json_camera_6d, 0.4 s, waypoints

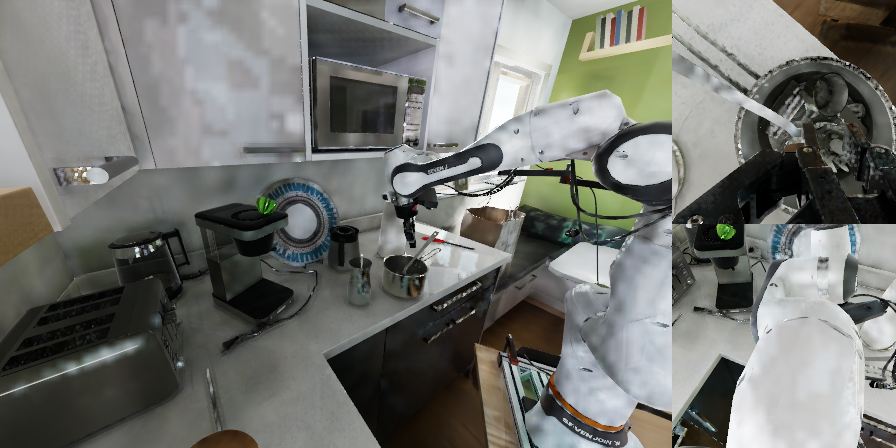R 282 69 841, 29 89 36, -30 44 -84, 24. Camera 564, 0 -94 -35
{"arm": {"position": [0.282, 0.069, 0.841], "rotation": [0.908, -0.131, -0.398, -0.305, 0.445, -0.842], "gripper": 0.024}}

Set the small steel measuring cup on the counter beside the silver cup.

{"arm": {"position": [0.303, 0.094, 0.854], "rotation": [0.890, -0.010, -0.455, -0.416, 0.392, -0.821], "gripper": 0.025}}
